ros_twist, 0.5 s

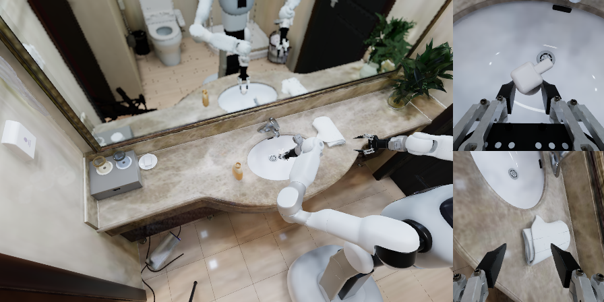R 493 -188 178, 63 31 -71, 77 -19 61, 65. L 626 169 40, 48 13 -87, 25 -97 -1, 37. Camera 23 748 1217, 53 -19 -83, -33 -94 1

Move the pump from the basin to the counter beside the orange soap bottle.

right_twist: {linear: {x: 0.000, y: 0.000, z: 0.000}, angular: {x: 0.00, y: 0.00, z: 0.00}}
right_gripper: {position: 0.065}
left_twist: {linear: {x: -0.002, y: 0.115, z: 0.087}, angular: {x: 0.00, y: 0.00, z: 0.09}}
left_gripper: {position: 0.000}
